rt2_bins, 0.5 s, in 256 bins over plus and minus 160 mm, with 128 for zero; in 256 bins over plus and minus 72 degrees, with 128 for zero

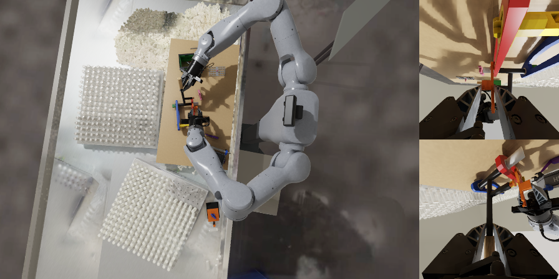R 506 -127 209, 45 87 -21, -82 49 29, 12. L 433 -50 163, 12 -81 -58, 98 17 -3, 22. Camera 334 175 1167, 1 -7 -100, -99 -10 0

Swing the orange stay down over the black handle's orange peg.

0 128 128 128 128 128 128 255 129 122 128 142 131 128 255
